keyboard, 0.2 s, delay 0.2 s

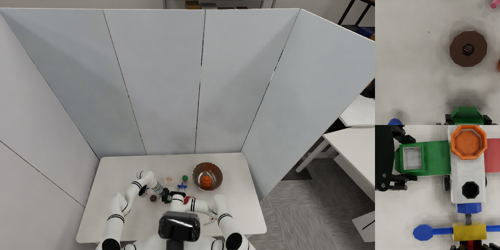R -43 1261 313, -1 100 1, 100 1 -9, 17. L -116 1261 449, 37 93 -5, 10 1 99, 49. Camera 1295, 1 75 66, 100 -1 0

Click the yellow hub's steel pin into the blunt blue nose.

R> d1 w3 x17 L> x16
